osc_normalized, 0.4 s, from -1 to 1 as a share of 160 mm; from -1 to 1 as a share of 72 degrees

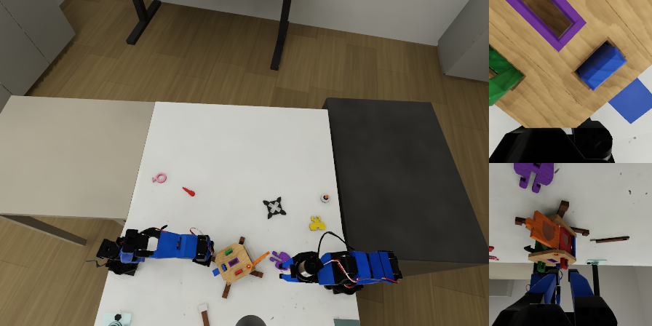R -25 -129 146, -8 74 -66, -99 -11 0, 15. L 9 86 13, 0 1 -100, -98 22 0, 14. Camera -90 -19 824, 47 2 -88, 8 -100 2

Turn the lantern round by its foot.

[0.000, 0.000, 0.000, 0.000, 0.000, 0.000, 0.74, -0.175, -0.006, -0.009, 0.002, -0.004, 0.267, 1.00]
